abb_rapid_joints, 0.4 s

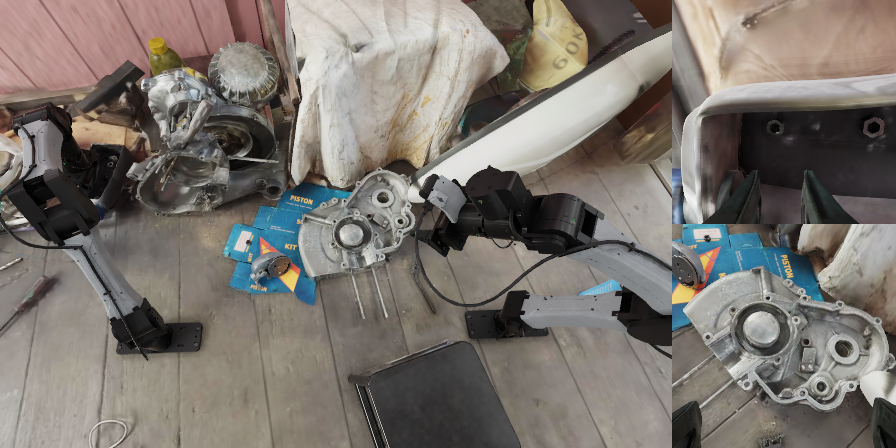R joints 60 64 78 -58 6 -6, 165 -183 301, 45 57 -69, 86 -50 14, 85. L joints 26 137 128 -78 -11 -57, 416 673 76, -4 20 -98, 99 -12 -6, 23. Camera -156 15 936, 44 -3 -90, -4 -100 1
T_ROB_R: MoveAbsJ [60.3,63.6,77.8,-57.7,5.8,-5.7], vmax, fine, tool0;
T_ROB_R: g_MoveTo 85.2;
T_ROB_L: MoveAbsJ [26.1,137.2,128.3,-78.1,-11.3,-56.5], vmax, fine, tool0;
T_ROB_L: g_MoveTo 22.7;

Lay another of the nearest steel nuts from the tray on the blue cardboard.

T_ROB_R: g_MoveTo 85.0;
T_ROB_L: MoveAbsJ [27.6,138.8,121.9,-73.0,-11.6,-55.1], vmax, fine, tool0;
T_ROB_L: g_MoveTo 22.5;
